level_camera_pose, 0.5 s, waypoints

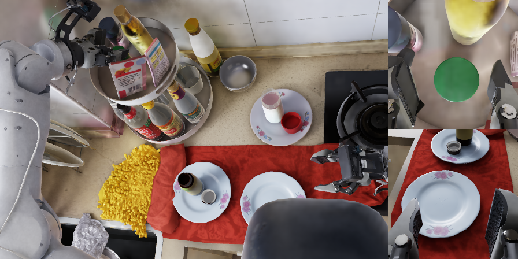R 14 947 220, -97 23 -2, -2 1 100, 61. L -413 747 506, 38 75 55, 82 1 -57, 60. Camera 1131, -26 90 34, 96 28 0
R504737305403523498498501600061 L397687377538575555582501443060

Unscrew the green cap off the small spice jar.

R504737305403523498498501600062 L397691377538575555582501443060
